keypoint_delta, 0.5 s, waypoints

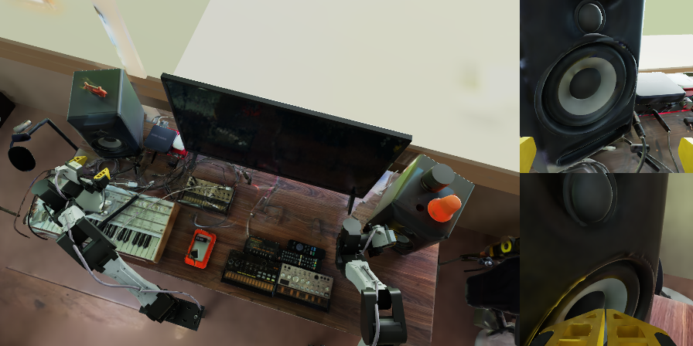R 474 1110 253, 98 6 16, 16 2 -99, 0. L -568 1118 511, 47 8 88, 88 -3 -47, 93. Camera 1258, 2 92 40, 100 -2 0

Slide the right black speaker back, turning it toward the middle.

R496484527495503520498505520 L500500500504500498496500502
